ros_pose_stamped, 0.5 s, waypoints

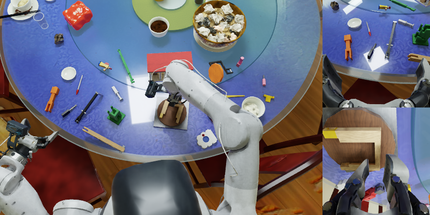R 496 -67 69, -1 0 -100, 95 -30 -1, 23. L 352 453 175, 90 -35 -27, -36 -93 0, 126. Camera 58 -22 1139, 36 1 -93, 1 -100 -1
right_pose: {position: {x: 0.4959, y: -0.0668, z: 0.0689}, orientation: {x: -0.807, y: -0.591, z: 0.001, w: 0.003}}
right_gripper: {position: 0.0232}
left_pose: {position: {x: 0.3517, y: 0.4532, z: 0.1752}, orientation: {x: 0.784, y: -0.147, z: 0.592, w: 0.112}}
left_gripper: {position: 0.1262}

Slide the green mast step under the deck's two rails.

right_pose: {position: {x: 0.4779, y: -0.0137, z: 0.0869}, orientation: {x: -0.823, y: -0.564, z: -0.056, w: 0.033}}
right_gripper: {position: 0.0244}
